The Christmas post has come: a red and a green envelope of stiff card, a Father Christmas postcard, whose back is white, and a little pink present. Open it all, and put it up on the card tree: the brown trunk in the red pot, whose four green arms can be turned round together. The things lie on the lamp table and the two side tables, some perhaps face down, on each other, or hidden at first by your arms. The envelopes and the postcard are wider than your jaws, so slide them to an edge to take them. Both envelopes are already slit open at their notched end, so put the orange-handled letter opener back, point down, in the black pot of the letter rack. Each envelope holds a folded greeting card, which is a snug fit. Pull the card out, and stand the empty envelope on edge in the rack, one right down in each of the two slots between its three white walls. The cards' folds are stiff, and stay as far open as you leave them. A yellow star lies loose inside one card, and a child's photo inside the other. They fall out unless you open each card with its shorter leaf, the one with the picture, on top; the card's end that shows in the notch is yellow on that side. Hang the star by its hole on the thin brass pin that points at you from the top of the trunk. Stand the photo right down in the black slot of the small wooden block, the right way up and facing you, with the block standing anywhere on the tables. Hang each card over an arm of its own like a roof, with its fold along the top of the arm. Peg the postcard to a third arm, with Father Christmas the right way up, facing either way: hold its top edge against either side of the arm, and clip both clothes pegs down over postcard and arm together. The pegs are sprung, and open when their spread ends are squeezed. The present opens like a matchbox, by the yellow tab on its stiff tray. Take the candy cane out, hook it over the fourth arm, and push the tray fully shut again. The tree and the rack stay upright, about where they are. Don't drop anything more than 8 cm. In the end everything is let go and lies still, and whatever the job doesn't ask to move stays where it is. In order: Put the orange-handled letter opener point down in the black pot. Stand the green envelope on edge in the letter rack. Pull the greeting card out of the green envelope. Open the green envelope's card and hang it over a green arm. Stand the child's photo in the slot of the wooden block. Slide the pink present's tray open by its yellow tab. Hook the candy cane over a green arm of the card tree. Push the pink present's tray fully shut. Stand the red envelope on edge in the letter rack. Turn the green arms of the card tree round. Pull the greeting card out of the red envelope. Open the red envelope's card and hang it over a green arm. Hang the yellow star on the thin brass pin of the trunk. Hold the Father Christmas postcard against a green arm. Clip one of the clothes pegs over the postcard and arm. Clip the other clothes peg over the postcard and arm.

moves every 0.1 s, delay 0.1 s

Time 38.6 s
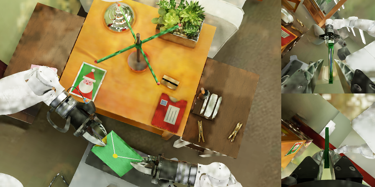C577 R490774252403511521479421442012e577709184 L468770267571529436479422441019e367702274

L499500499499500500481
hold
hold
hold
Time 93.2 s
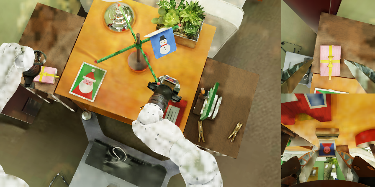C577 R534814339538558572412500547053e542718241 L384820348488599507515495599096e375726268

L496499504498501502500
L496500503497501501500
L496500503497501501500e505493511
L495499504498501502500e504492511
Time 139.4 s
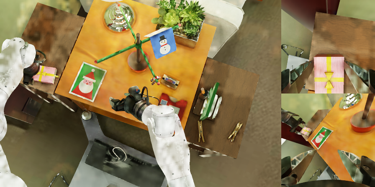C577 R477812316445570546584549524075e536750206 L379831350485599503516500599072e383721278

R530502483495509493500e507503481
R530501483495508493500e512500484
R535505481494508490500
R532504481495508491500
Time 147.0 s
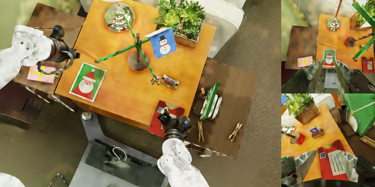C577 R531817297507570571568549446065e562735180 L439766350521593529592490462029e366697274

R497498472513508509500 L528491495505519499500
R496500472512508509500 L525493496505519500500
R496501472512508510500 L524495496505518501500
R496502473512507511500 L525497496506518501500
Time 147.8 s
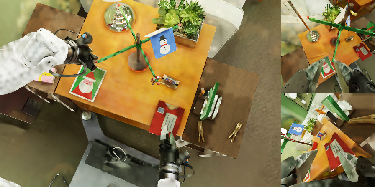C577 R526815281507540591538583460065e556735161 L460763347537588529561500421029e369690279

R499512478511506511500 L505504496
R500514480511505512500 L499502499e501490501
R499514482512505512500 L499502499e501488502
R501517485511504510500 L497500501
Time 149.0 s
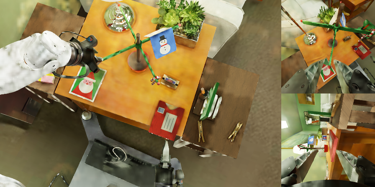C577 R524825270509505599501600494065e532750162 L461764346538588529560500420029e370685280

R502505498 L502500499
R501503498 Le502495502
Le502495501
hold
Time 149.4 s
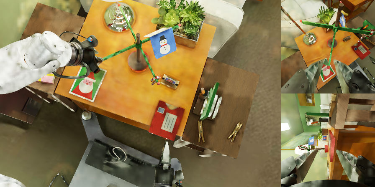C577 R524826270510504599499600496065e530752163 L461764346538588528560500420029e370684280

hold
hold
hold
R502506509500499500476 L499510500
R503513518500499500476 L498520500
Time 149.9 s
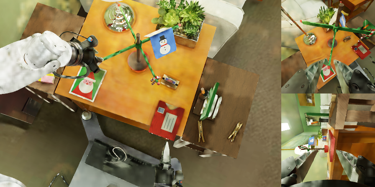C577 R525828272509505599500600495049e529753167 L462766346539588529560500420029e370684280

R502511524501500500486 L496526498
R500507523 L498525498
R500504523 L500516496
R501502522 L500508495
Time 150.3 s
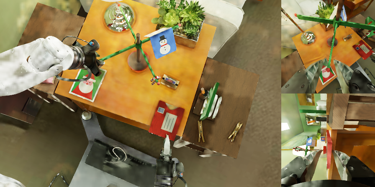C577 R526831281510504599500600496041e527755174 L462774345538588528560500420029e371685281

R500501513500500500460 L502502493
R499500504500500500460 L502501493e501494501
R498501500499500500475 L503500493500498501500e502494501
R498501500499500500489 L503500493500497501500
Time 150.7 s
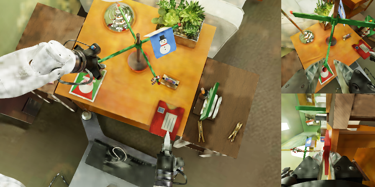C577 R527831283510504599500600496012e526756177 L463774343538588529561500421029e371685281

R499501500500499500489 L506501489500497500500
R499501499500499500489 L507501488500497500500
L510501485499496501500
L512501484499495501500
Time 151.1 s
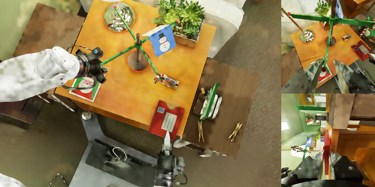C577 R527831283509504599500600496012e526756177 L465774339535588531566500425029e372685282

L515501482500495500500
L516500482500495500500
L519500482500495500500
L520500484500494500500
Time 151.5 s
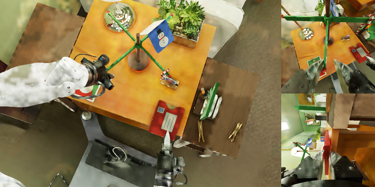C577 R527831283509504599500600496012e526756177 L472774331532588534573500432029e377685285

L520501485499494501500
L521500486499494501500
L522500488500494500500
L522500489500494500500
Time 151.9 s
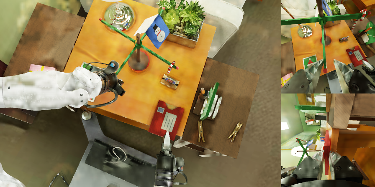C577 R526831283509504600500600496012e526756177 L479774327528589536579500438029e383686289

L520500491500494500500
L518500494500495500500
L514500496500496500500
L508500498
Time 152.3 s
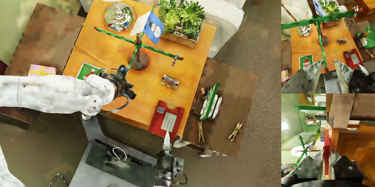C577 R526831283509504600500600496012e526756177 L487774324526589538583500444029e391686293

L507500499500498500500
L507500500
L508500500500498500500
L506500500
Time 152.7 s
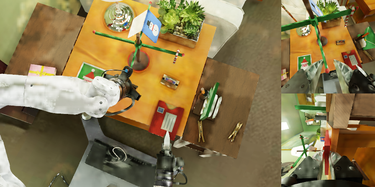C577 R526831283509504600500600496012e526756177 L490774323524589538585500447029e395687294

L506500499500498500500
L506500499500498500500
L506500500500498500500
L503500500
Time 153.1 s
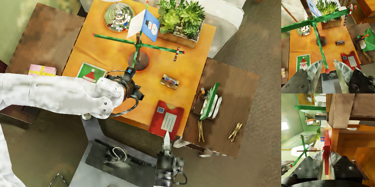C577 R526831283509504600500600496012e526756177 L492774323524589539586500449029e397687295

hold
hold
hold
R499485499 L495491502
R498471499500498500490 L491482502
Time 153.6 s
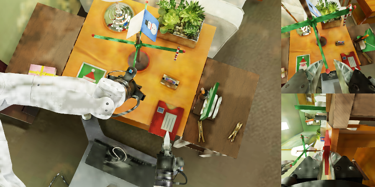C577 R526830283509505599500600494012e529754174 L491773322523589538586500449029e396686294

R492460495503491499490 L491474498498502496540
R488456494504485498490 L494473491495504491540
R486460490503483498490 L493479487493504488528
R486461490504482498490 L491485484492504487509
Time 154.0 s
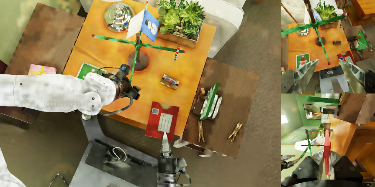C577 R521816279491504600503600497012e540748165 L489764319534589531583487445069e386684290

R490473494503488498490 L492492489495503491500
R492473495503489498490 L491494490495503491500
R487467494504485498490 L491493484492505488500
R492473495503488498490 L489495490494503491500
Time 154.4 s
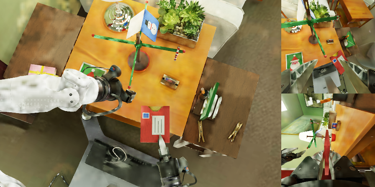C577 R515806275471501596506600500012e551740161 L486761313550584519576469443070e373685282

R492472496504488498490 L489495490494503491500
R486467493504485499490 L489493485492505489500
R493471497504489499490 L488496492494502492500
R492471496504489499490 L488496492494502492500
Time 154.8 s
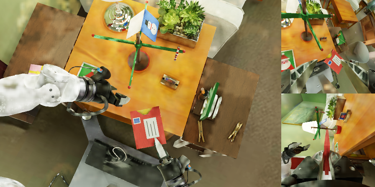C577 R511796272455500589508600505012e558733161 L482758308561578509568454443070e364686274

R486467492504485499490 L487494486492505489500
R492471496504488499490 L487497492494503492500
R492471496505488499490 L486499492494502492500
R487467492505485499490 L486496486492505489500
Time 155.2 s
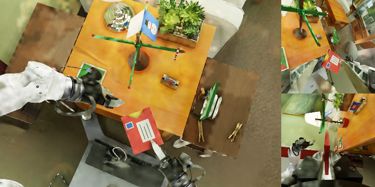C577 R505785268437497577509599510012e564726162 L478755302574567496554437444070e358686266

R492472496504489499490 L486500491493503492500
R492471496505489499490 L486500491493502493500
R487467492505485499490 L485497485491504490500
R492471497505489500490 L486500490493503492500
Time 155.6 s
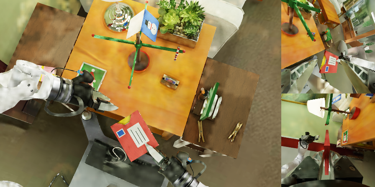C577 R500777264425496565508598515012e568722164 L474753297581557486542426448070e355687262

R492471497505489500490 L486501490493503492500
R487467492505485499490 L485497485491505490500
R491470496505489500490 L486501490493503493500
R491470496505489500490 L487501489493503493500
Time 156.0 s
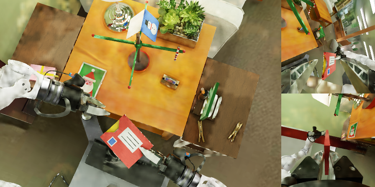C577 R496766261414494550506597522012e570719167 L469751292587543474528416454070e354687260

R488469492505486500490 L487498485492505491500
R491470496505489500490 L487501488493504493500
R497484501503495501490 L489501487493504492500
R500492502 L489500485493505491500
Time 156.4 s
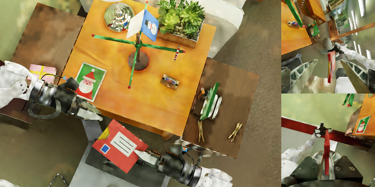C577 R493759259408493539504597526012e571718168 L465750287589530466515409460070e354688261

R501495502 L488502486493504493500
R501495502 L493502493496502497500
R501495502 L495502493497502498500
R501496502 L495500492496503496500
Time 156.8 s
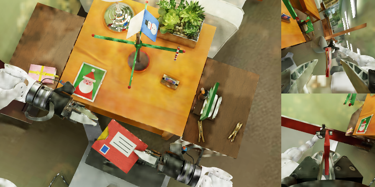C577 R493759259408493539503597526012e571718169 L461749282589519459505406467070e356689263

R501496502 L495501492496502496500
R501495502 L495502493497502497500
R501495502 L496501493498502498500
R501495502 L496501494498502498500
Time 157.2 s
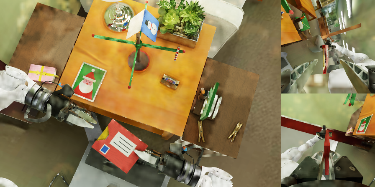C577 R493759259408493539503597526012e571718169 L460749280589514456500405470070e356690264

R501495502 L496500494497502497500
R501495502 L496501495497501498500
R501495502 L498502497e499505498
R501496501 L499502499
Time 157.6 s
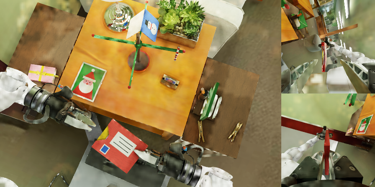C577 R493759259408492538503596526012e571718169 L459749278588510454497404473070e357691265

R500498501 L499502500
L498502500
hold
hold
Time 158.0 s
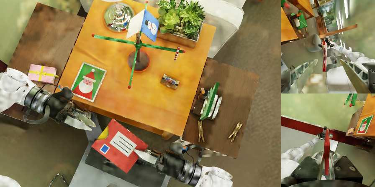C577 R493758259408492538503596526012e571718169 L459749278589509455497404473070e357692265

L507509498500500501462
L513515496500500501462
L513513494499500500475
L511509494499500500494
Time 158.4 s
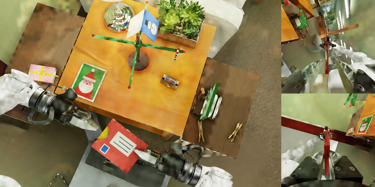C577 R493758259408492538503596526012e571718169 L463753277589510455497404473033e358693266

L511507494
L511505494
L507503495
L506502496
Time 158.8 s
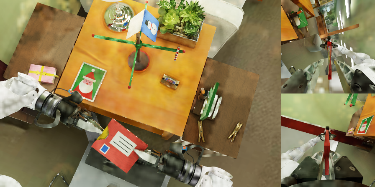C577 R493758259408492538503596526012e571718169 L467755275589510455497404474033e360695268

L507501496
L508501495
L507501495
L507501496
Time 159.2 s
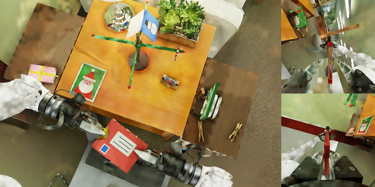C577 R493758259408492538503596526012e571718169 L469755274589510455498404474033e360695268

L505500497
L502500498500500500467
L500500499500500500467
L500500500500500500482
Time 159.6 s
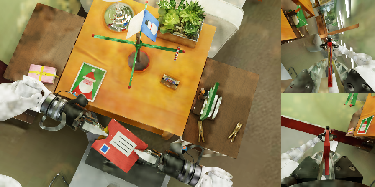C577 R493758259408492538503596527012e571718169 L471755273589510455497404474002e360695269

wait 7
R502500499 L499500501
R503500498 L498500501
R504501497 L496500502
R506502496 L495500504
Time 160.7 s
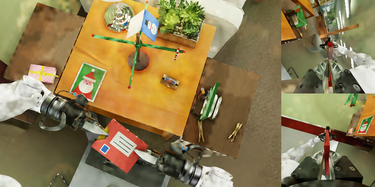C577 R493758259408491538502596527012e572717169 L470755273589509454497404474002e360695269

R510503493 L491500507
R513504491 L488500510
R515504489 L486500511
R515504488 L486499512
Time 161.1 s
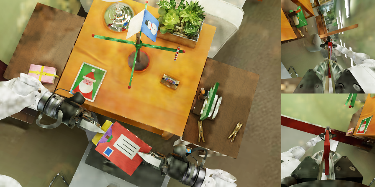C577 R497758256408491538502596527012e572716168 L467754275588509454497403474002e360695268

R516505488 L485499513
R516505488 L485499513
R515505489 L486499512
R512505490 L488500511
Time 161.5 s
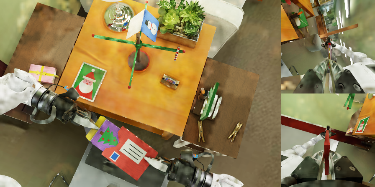C577 R503760252408491539502596527012e573713166 L461753280588509454497403474002e360694268

R509504492 L491500509
R505503494 L495500506
R505502495 L496500505
R505502494 L495500504
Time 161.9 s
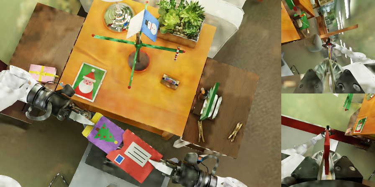C577 R506760250408491539502596527012e573712166 L459753282589509454497403474002e359694268

R506503494 L494500505
R505503494 L494500505
R505503494 L495499505
R504503495 L497499503
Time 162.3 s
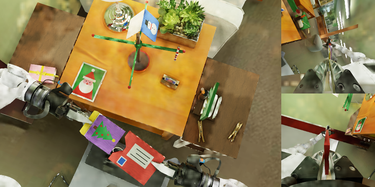C577 R508760248408491539502596527012e573711165 L457753283589510455498404474002e359694268

R502503497 L498499502
R500502498
R500502498
R500502498
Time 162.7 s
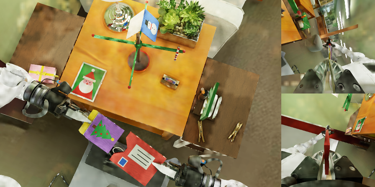C577 R508761248408492539502596527012e574711165 L456753284589510455497404474002e359694268

R500502498
R500502498
R500502498
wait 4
R511500506502507496490
R522500513503514493490
R525500512503514492490 L507513500497498500499
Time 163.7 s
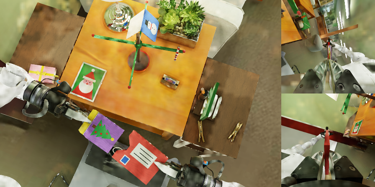C577 R513761251412495548510595528012e574707164 L456753284589510455497404474002e360695268

R522500508502512492490 L514527500495496500499
R519499507502510493490 L516532496495496501499
R521499506502509493490 L515532496495496501499
R523500508502510493490 L516533497494496500499
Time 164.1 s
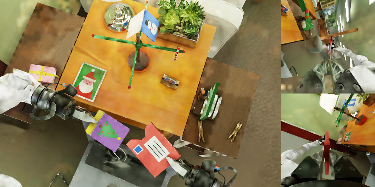C577 R523761255422503563527592529012e576697161 L463764284592507461499402480002e365701272

R522501506502510493490 L515532496494496501499
R521501505502509493490 L514532497494496501499
R524502505501510492490 L515533498494496500499
R523501506501509493490 L515532496495497500499e515528501
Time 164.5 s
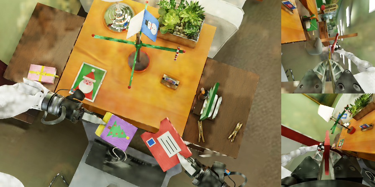C577 R534762257433509573540588526012e576690160 L469777284594504465500401487002e371709275

R523502504501509492490 L515532496495496500499e515529498
R526502506502510491490 L516533499494495500499
R524502504502509492490 L515532497494496500499
R523503505501508492490 L515531498495496500499
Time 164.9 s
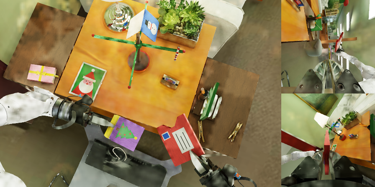C577 R544763259444515582554581522012e576684159 L475789284596502471500400494002e379720275

R525504505501509491490 L517533498495496500499
R524502505502508492490 L516530497495496499499
R527504506501509490490 L508517498497498500499e512519492
R533506508501511488490 L502507499
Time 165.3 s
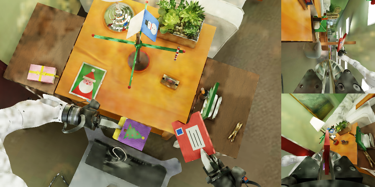C577 R556765262458520589568572515012e576681159 L480797283597500474500400500002e385728274

R521503505501507492490 L500501502
R520504506501508492490
R528507510502511488490
R531509511501511485490
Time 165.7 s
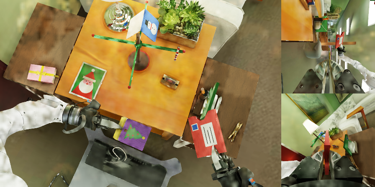C577 R565768264472524593578562507012e576679159 L480798283597500475500400500002e385729273

R529511512501511485490
R525512515501511486490
R521513517501511486490
R516515520501510486490
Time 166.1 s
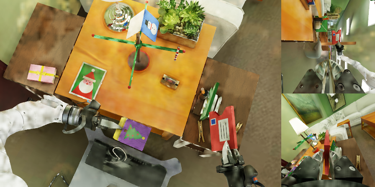C577 R578775270496529596591540492012e576685159 L480798283597500475500400500002e385729273

R513518521501510486490
R507520525501511486490
R503522527500511487490
R499512519501506493490
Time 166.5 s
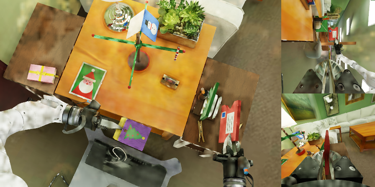C577 R582783277514529595596521479012e575695160 L480798283597500475500400500002e384729272

R495511519501506494490 Le499504496
R497517523500508490490 Le498504495
R489518526500507492490
R491515521500506495490
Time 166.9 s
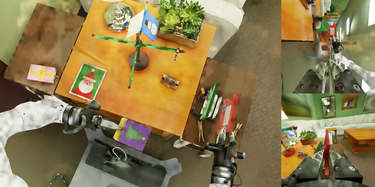C577 R580790286527527593595508470012e573710163 L480798283597500474500400500002e384730272

R491512516500504496490
R492510513500503497490
R494508511500502497490
R496505509500502498490
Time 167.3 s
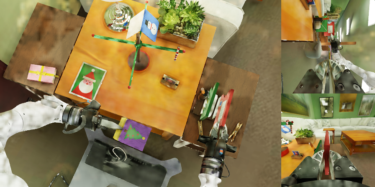C577 R577795290531526591594504467012e570720166 L480798283597500475500400500002e384730271

R497504507500502498490
R497503507e493512502
R497503506500502499490
R498503505
